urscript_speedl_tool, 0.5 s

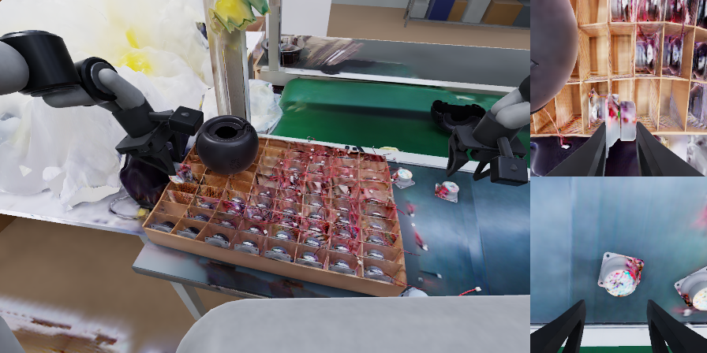R 409 392 385, 0 100 0, -97 0 24, 49. L -180 346 364, 30 95 -6, -23 1 -97, 22. Base. Camera 459, -1 72 70, 100 1 0

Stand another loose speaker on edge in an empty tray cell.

speedl(in_tool([-0.009, 0.005, 0.078, 0.03, -0.01, -0.21]), a=5) # right
rq_move(113) # right
speedl(in_tool([0.000, 0.000, 0.000, 0.00, 0.00, 0.00]), a=5) # left
rq_move(228) # left
set_base([0.000, 0.000, 0.000])
